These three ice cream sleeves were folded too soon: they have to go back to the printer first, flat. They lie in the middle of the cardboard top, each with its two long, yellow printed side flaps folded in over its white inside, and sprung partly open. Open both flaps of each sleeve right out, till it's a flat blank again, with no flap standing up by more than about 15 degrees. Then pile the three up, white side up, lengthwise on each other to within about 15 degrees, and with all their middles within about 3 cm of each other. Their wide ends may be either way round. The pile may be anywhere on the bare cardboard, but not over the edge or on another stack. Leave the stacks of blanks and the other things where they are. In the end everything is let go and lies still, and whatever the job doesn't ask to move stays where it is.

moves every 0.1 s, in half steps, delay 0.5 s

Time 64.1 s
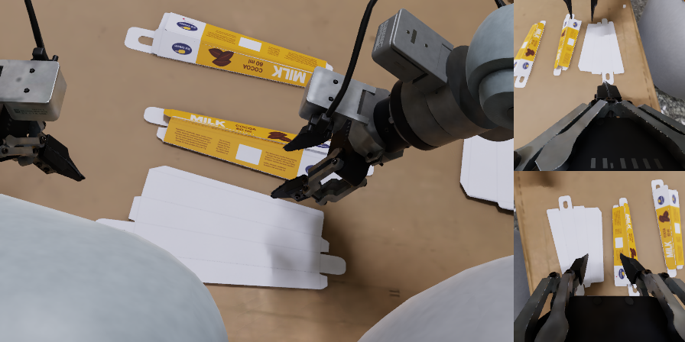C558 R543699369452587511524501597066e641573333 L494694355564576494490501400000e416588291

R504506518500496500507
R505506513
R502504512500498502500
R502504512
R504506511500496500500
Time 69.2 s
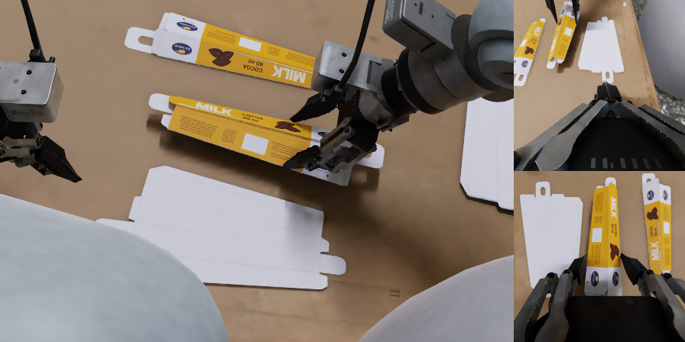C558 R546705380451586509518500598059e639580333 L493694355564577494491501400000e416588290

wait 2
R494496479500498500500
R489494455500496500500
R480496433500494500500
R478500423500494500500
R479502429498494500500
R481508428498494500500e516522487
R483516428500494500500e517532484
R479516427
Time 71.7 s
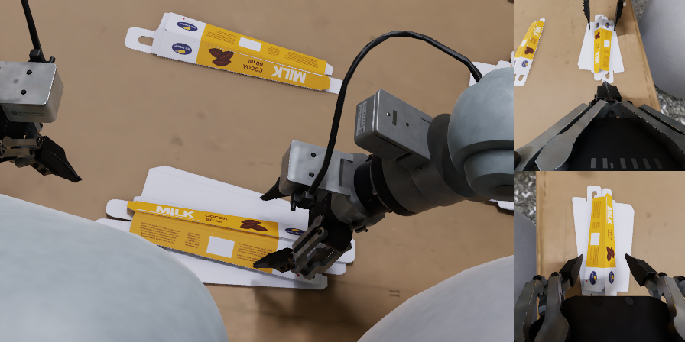C558 R539704354447584513513493599074e648585326 L493694355564577494491501400000e416588291

R539510490508504507476 L556510486
R531510491508502509480 L549512490
R537516492507504505485e527516462 L550512487
R532514495507504505495e522516467 L541510489e511524502
R520508498503504505500 L527506492e508518498
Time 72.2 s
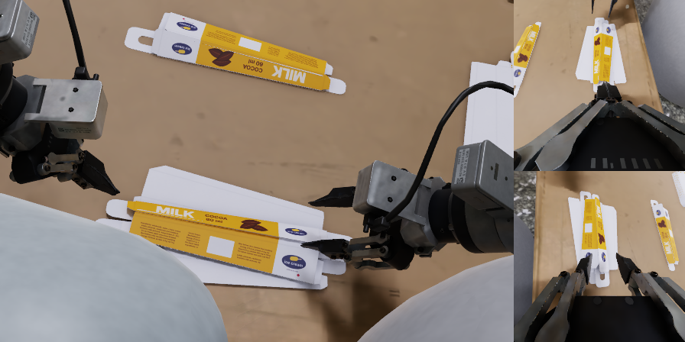C558 R552701353440575528520481596038e663585313 L505697353564577495491501400000e418591293

R514512499503504504481 L525500495
R512514498505504503481 L522500497
R511516496505502503487 L524500497
R511516496505502503500 L520502498
R510514498505502503500 L518502498
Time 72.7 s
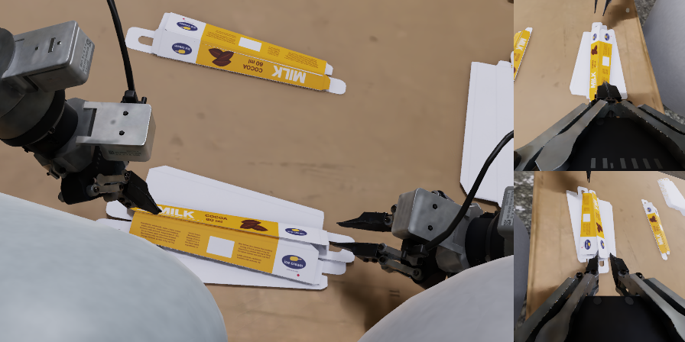C558 R558702352436569534523475594019e669587306 L514701351564577494491500400000e420595294

R509514496503502504500 L518502496
R509514496502504502500 L517502494
R509512496502502502500 L515502495
R505508495 L511500496
R506506499 L507500496
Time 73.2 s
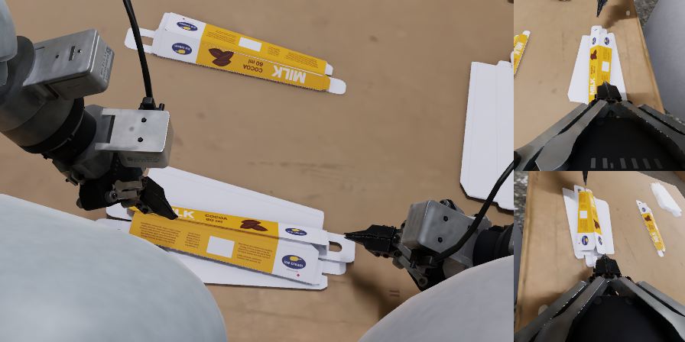C558 R560703352435565539526471592000e669589304 L517701351564577495491501400000e421597295

R504506497 L505500497
R501504496 L505500497
R501504496 L505500497
R501504496 L505500497
R502504498
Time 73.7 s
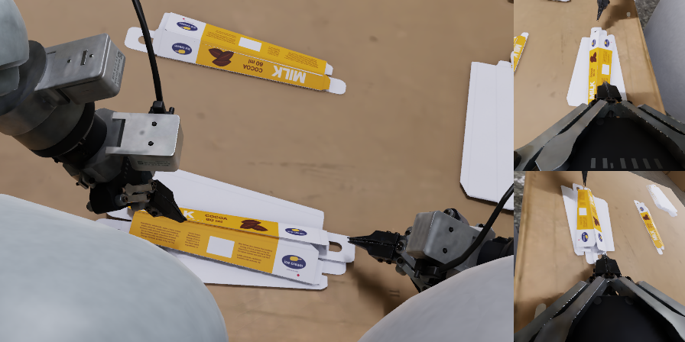C558 R561705353434563541528470591000e670590303 L519702350564577495491501400000e422598295

hold
hold
hold
hold
R489508496500506500500 L515520501502504500500
R480516492498510498500 L529542502502506500500
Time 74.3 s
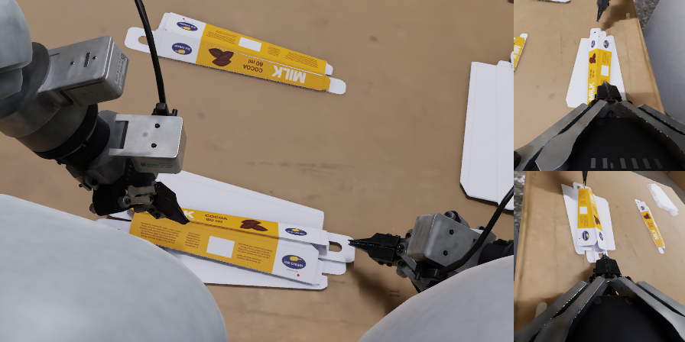C558 R561705352434564541528470591000e669591303 L520702350564577494491501400000e423599296

R471518490 L524546499
R471514498 L506538501
R480510504 L495526505
R489508506 L496518503
R487504507 L496510503
R487502507 L496508501
R490494510 L494508501
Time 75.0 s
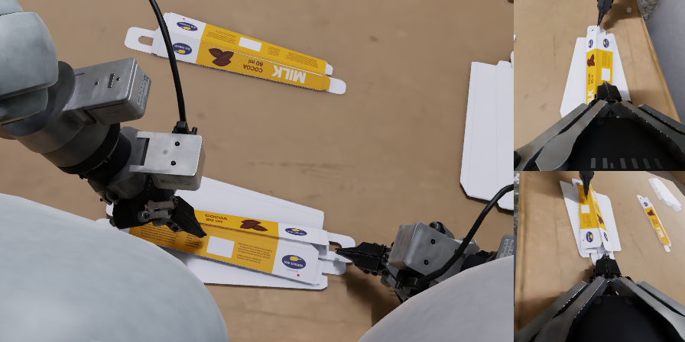C558 R557709351436564542531471591000e667594304 L525709350564576493488502401000e426603298

R497490517 L494508501
R498486521e503498495 L494508501
R499484525e503498495 L494508501
R495498513 L494508501
R490512500 L494508501
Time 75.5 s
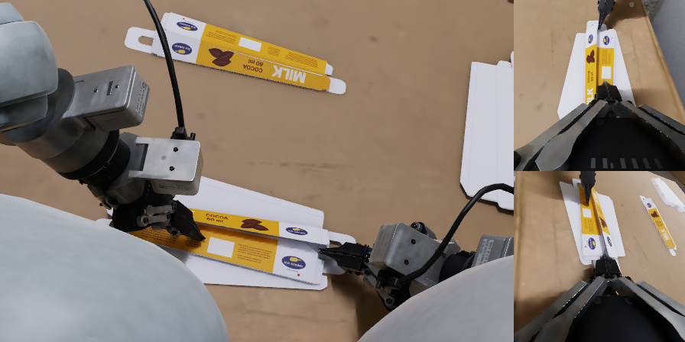C558 R554710352436565542531472591000e665596306 L525710350565576493487502401000e427604299

R491518496 L494508501
R495518497 L494508501
R503508505504500499514 L494508501
R508500511504500499512 L494508501
R510500508502502500510 L494508501
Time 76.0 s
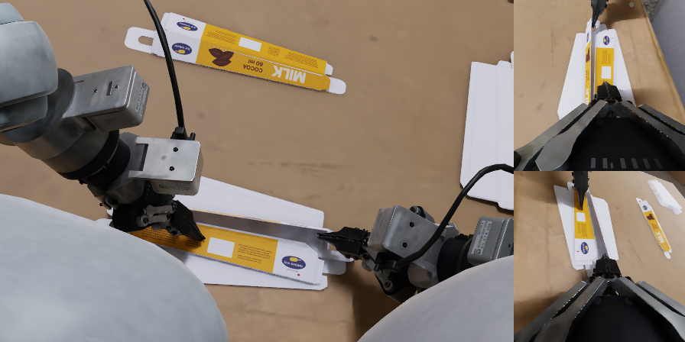C558 R553709354436564543531471590000e665596306 L525710350565576493487502401000e427604299

R509500506502500498516 L494508501
R510500508500500498514 L494508501
R510500508500500498511 L494506501
R509502506492500500517 L494506501
R510502508484500503514 L494508501
